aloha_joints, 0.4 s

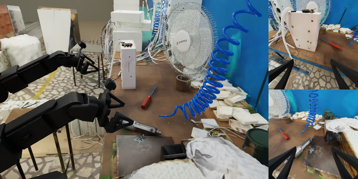R joints 0 4 2 -111 -4 -7 44, 452 -226 158, 92 -4 -39, -6 -100 -3, 99. L joints -2 -4 2 113 6 1 -43, 442 225 155, 92 -1 -38, 0 -100 2, 99. Camera 277 -739 546, 33 81 -48, 93 -37 0
[-0.033, -0.077, 0.029, 1.966, 0.100, 0.023, -0.756, 0.99, -0.004, 0.071, 0.030, -1.939, -0.072, -0.116, 0.764, 0.99]

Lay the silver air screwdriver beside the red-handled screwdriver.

[-0.033, -0.077, 0.029, 1.966, 0.100, 0.023, -0.756, 0.99, -0.127, 0.042, 0.231, -1.768, -0.015, -0.431, 0.900, 0.99]
